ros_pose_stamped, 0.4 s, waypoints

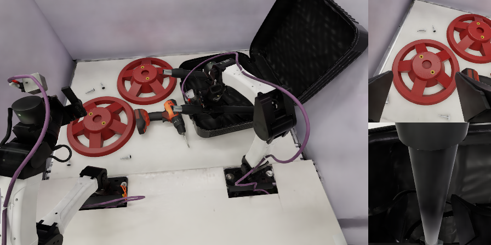R 278 -175 112, -6 31 -95, 99 12 -2, 68. L 187 335 344, 92 23 -32, 26 -96 6, 95. Camera -200 -33 870, 49 -2 -87, -7 -100 -2
right_pose: {position: {x: 0.2779, y: -0.1752, z: 0.1125}, orientation: {x: -0.655, y: -0.739, z: -0.095, w: 0.125}}
right_gripper: {position: 0.0677}
left_pose: {position: {x: 0.1873, y: 0.3347, z: 0.3439}, orientation: {x: -0.802, y: -0.125, z: -0.582, w: 0.055}}
left_gripper: {position: 0.0946}

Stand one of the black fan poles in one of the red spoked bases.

right_pose: {position: {x: 0.2786, y: -0.1662, z: 0.0961}, orientation: {x: -0.661, y: -0.732, z: -0.112, w: 0.124}}
right_gripper: {position: 0.0675}
left_pose: {position: {x: 0.1873, y: 0.3347, z: 0.3440}, orientation: {x: -0.802, y: -0.125, z: -0.582, w: 0.055}}
